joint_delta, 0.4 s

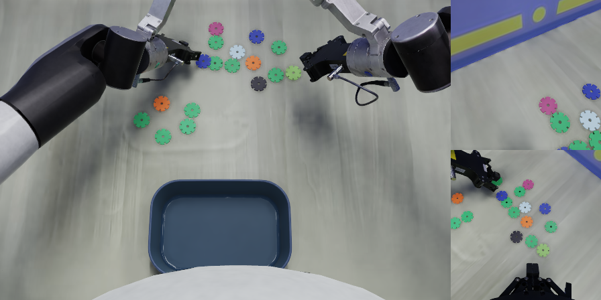R joints 79 53 -87 -92 77 47 6, 534 -143 151, 42 42 -81, 71 -71 0, 0. L joints -70 22 94 -56 -87 31 8, 629 87 29, 55 -29 -78, -47 -88 0, 0. Camera 145 -1 860, 30 0 -95, 0 -100 0

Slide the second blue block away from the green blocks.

R503500496500502499500500 L498446492523477526535500
